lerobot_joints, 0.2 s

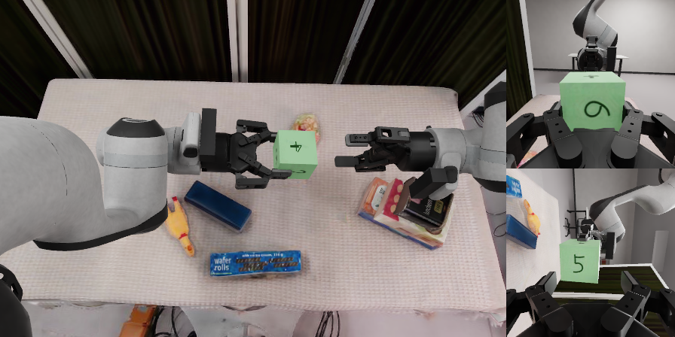R joints -29 17 8 -129 68 80 78, 463 -169 263, -3 100 -4, 1 4 100, 85. L joints -4 12 -5 -138 -97 101 102, 457 -59 245, 4 -99 -9, -100 -4 4, 64. Camera 180 2 852, 38 -1 -93, 4 -100 2
{"right_j1.pos": -29.4, "right_j2.pos": 17.0, "right_j3.pos": 8.0, "right_j4.pos": -128.6, "right_j5.pos": 67.8, "right_j6.pos": 80.4, "right_j7.pos": 78.2, "right_grip.pos": 100, "left_j1.pos": -3.9, "left_j2.pos": 11.5, "left_j3.pos": -5.4, "left_j4.pos": -138.2, "left_j5.pos": -96.8, "left_j6.pos": 101.4, "left_j7.pos": 102.5, "left_grip.pos": 75}

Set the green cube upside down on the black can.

{"right_j1.pos": -29.0, "right_j2.pos": 20.1, "right_j3.pos": 8.6, "right_j4.pos": -126.0, "right_j5.pos": 68.6, "right_j6.pos": 79.4, "right_j7.pos": 77.8, "right_grip.pos": 100, "left_j1.pos": -2.9, "left_j2.pos": 13.0, "left_j3.pos": -5.5, "left_j4.pos": -136.5, "left_j5.pos": -98.8, "left_j6.pos": 96.5, "left_j7.pos": 105.0, "left_grip.pos": 27}
